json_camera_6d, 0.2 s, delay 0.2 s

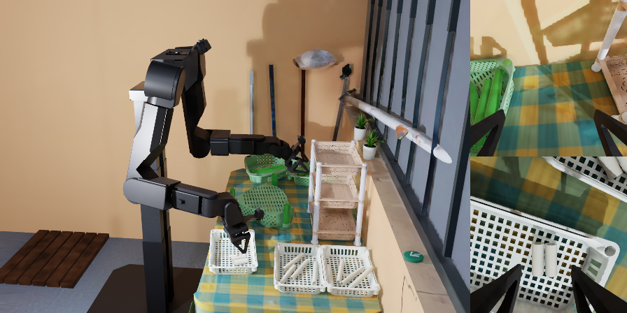R 20 302 1662, 25 88 40, 30 32 -90, 54. L 306 39 2129, 84 51 17, -11 47 -88, 99. Base. Camera 921, 0 -94 -34
{"right": {"position": [0.020, 0.302, 1.662], "rotation": [0.918, -0.349, 0.187, 0.303, 0.317, -0.899], "gripper": 0.054}, "left": {"position": [0.306, 0.039, 2.129], "rotation": [0.529, -0.721, -0.447, -0.106, 0.466, -0.878], "gripper": 0.099}, "base": [0.000, 0.000, 0.000]}

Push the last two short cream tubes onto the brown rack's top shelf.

{"right": {"position": [0.019, 0.305, 1.665], "rotation": [0.916, -0.355, 0.188, 0.306, 0.313, -0.899], "gripper": 0.055}, "left": {"position": [0.306, 0.039, 2.129], "rotation": [0.528, -0.722, -0.447, -0.106, 0.466, -0.878], "gripper": 0.099}, "base": [0.000, 0.000, 0.000]}
